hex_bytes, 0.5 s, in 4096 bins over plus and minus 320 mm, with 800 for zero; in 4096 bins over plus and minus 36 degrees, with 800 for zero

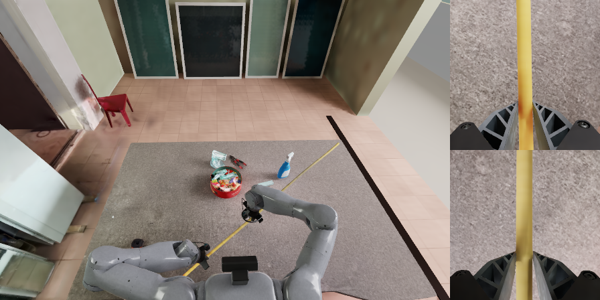R 163 1127 529, -2 100 -1, -59 0 80, 15. L -91 1191 342, 32 92 23, 59 0 -81, 14. Camera 1326, 1 72 69, 100 -1 0

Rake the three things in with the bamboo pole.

84D89E7FB7F97D1748FFF7B57D17F685583575CFFF
